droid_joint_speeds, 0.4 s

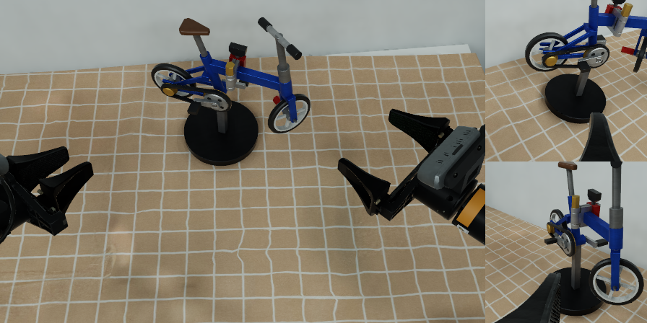R joints -6 64 -25 -66 -48 49, 306 -180 251, 79 60 -14, 61 -79 1, 99. L joints 21 73 -40 -85 61 102, 324 204 248, 66 -69 -30, -67 -72 18, 40. Camera 12 26 776, 48 -6 -88, -13 -99 0

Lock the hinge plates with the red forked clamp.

[0.00, 0.00, 0.00, 0.01, -0.02, -0.01, 0.00, -0.02, -0.01, -0.01, 0.01, -0.03, -0.03, 0.59]
